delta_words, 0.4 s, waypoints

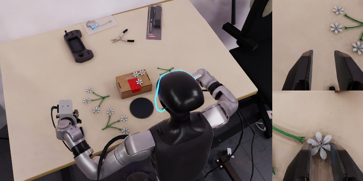R 171 1060 703, -76 64 -11, -12 2 99, 22. L -266 976 550, -4 58 82, 100 -1 5, 27. Camera 1070, 0 83 56, 100 0 0

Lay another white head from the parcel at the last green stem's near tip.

R left 1 up 22 away 2 cw 1 open 15 L right 0 close 1
